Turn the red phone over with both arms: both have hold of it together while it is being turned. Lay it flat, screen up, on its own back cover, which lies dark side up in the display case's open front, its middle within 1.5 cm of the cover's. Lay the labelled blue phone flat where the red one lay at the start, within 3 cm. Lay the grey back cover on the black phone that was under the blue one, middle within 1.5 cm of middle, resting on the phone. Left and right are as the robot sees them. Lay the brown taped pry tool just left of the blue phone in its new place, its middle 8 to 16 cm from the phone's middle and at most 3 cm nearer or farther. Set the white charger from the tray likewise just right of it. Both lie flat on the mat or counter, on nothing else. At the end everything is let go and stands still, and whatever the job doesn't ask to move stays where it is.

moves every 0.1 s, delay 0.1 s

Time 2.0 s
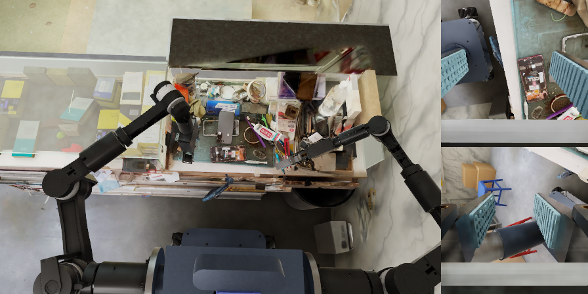C572 R556779323420555477549583525041 L481790342504600499518500598080

R451527505490506514500 L545546516500487498500
R458522504492506511500 L534542513500488499500
R465517504493505509500 L525537511500490499500
R476510503495503506500 L515526508500493499500
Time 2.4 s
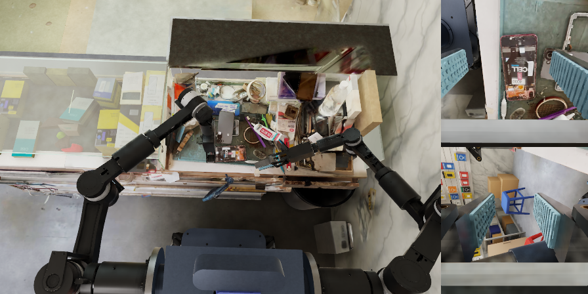C572 R539790326409537479535593510041 L498807348507600500500501600080

R484505501497502504500 L509516505500495500500
R492500501 L503507504
R497498500 L501502502
R498497500 L500501502
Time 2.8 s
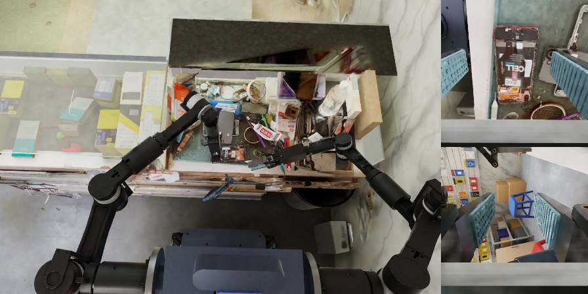C572 R533793327407532480531595506041 L501813349507600499494501600080

R498497500 L500501502
R498497500 L500500502
R498496501 L499500502
R498497501
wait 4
L501505501
L501510502
L501520503
L502529503
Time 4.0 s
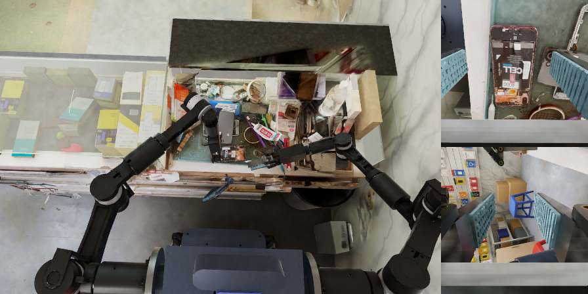C572 R533793327407531480531595506041 L501816350507600500493501600080

L502532501
L502530500
L501522500
L501514499
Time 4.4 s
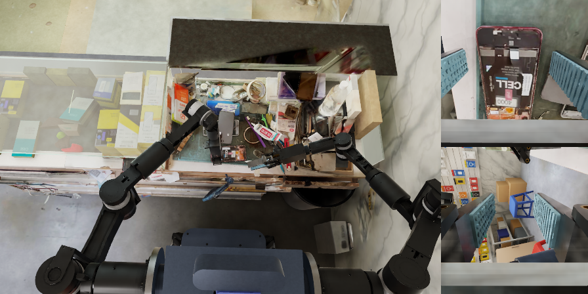C572 R533793327407531480531595506041 L501828351507600500493501600080

L500510500
L500509500
L500505500
L501501500
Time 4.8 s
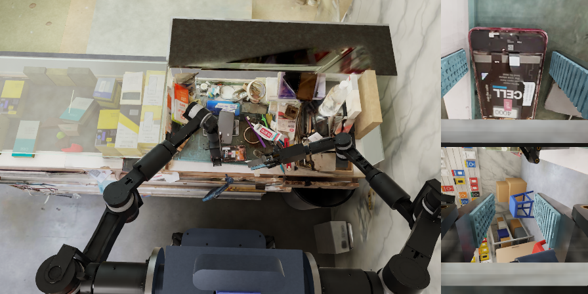C572 R533793327407531480531595506041 L502832351507600500493501600080

hold
hold
hold
hold
L500499499500501500484
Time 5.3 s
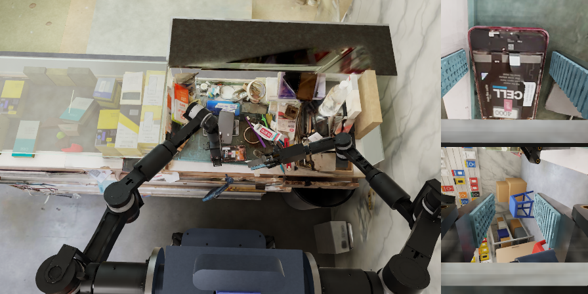C572 R533793327407531480531595506041 L502833351507600500493501600080

L500499499500501500484
L500499500500500500488
L500498500500500500494
L500492499500500500494
